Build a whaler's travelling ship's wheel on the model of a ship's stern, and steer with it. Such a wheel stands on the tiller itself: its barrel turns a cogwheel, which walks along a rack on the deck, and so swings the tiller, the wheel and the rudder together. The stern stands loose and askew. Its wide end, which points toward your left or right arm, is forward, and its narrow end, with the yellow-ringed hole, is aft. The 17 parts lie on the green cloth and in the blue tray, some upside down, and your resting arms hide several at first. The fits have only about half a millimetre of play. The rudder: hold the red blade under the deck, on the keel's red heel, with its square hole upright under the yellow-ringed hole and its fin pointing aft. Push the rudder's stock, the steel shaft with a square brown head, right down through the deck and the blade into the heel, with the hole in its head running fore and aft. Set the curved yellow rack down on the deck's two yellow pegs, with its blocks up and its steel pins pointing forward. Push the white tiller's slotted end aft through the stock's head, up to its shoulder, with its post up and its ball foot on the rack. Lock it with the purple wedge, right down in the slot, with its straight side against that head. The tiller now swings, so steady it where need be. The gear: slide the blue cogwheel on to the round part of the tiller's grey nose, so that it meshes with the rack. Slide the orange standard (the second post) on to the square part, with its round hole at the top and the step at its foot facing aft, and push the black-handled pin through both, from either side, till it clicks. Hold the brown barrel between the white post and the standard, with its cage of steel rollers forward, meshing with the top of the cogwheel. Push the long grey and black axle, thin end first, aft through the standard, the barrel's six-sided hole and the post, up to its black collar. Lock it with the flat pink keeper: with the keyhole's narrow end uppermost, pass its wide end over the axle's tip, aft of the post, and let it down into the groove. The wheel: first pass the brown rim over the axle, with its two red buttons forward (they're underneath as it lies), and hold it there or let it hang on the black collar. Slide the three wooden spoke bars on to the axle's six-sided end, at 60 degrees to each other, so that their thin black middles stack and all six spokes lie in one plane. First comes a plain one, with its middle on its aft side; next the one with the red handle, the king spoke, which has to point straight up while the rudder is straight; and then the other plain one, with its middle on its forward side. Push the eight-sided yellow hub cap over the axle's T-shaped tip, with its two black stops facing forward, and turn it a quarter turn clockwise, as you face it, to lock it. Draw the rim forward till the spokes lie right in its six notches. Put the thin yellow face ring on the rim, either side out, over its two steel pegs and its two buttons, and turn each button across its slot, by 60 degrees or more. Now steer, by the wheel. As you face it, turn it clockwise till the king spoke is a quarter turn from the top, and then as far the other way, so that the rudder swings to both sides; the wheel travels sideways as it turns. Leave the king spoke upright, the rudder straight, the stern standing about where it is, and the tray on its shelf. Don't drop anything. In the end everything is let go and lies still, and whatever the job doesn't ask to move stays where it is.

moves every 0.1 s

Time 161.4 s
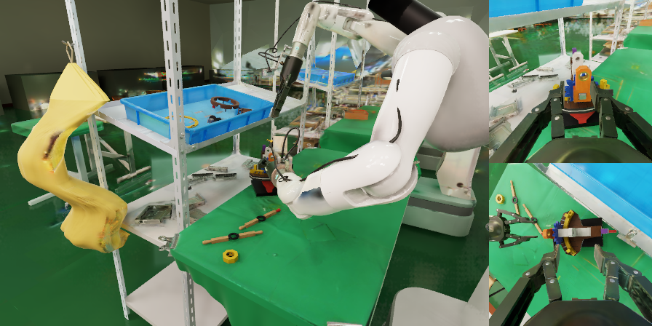C521 R530558545466590472491526596051e615471568 L524591505495514599600506504037e561546371

R494481514504502504500e510483498 L489491500496505505500
R489478522506503506500e511482497 L483482501494506508500
R481468532509505509500 L477474502490510511500
R476474535509505510500 L469466501491508513500
R478490532507504508500 L476473500492506511500
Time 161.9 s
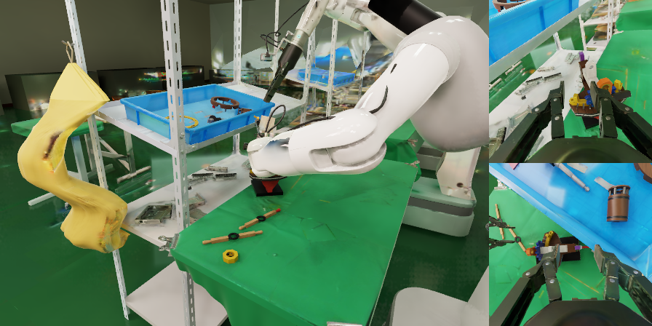C521 R522546559453587486495513599051e621464567 L514580506504527596597520490037e548533374

R480498530506504507500 L482477500492506510500
R487499520504503504500 L487483500495504507500
R486505519504502504500 L485482500494504507500
R480509523505503505500 L484478500491505509500
R481510524505503505500 L480470502493504511500
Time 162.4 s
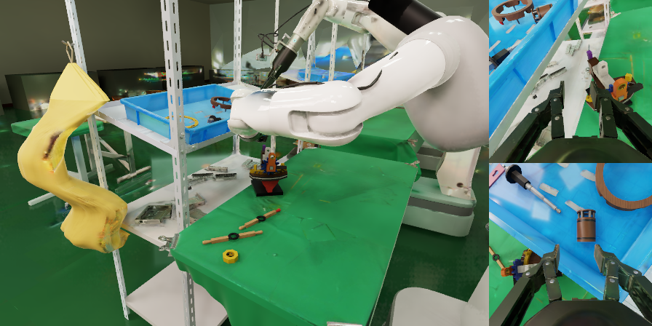C521 R513546571444583497500503600051e623466569 L506569506507540592592532479037e539521378

R485512514504502503500 L483473502492504511500
R487516507502501502500 L482473503490504511500
R491515502 L484475504492503510500
R496508500 L484477505491502511500
R498502499 L481477505489502512500
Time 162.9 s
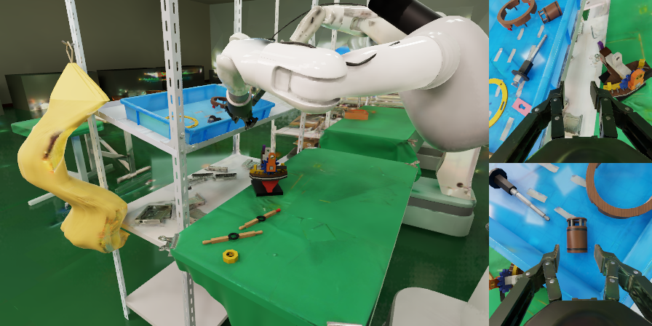C521 R509551574442581500501501600051e621469570 L498559507504553584586542470037e532510384

R499501500 L485477507493502510500
L483483508492501510500
R500502499 L478484509488500512500
R500502499 L483482511492501510500
L482487512491501509500
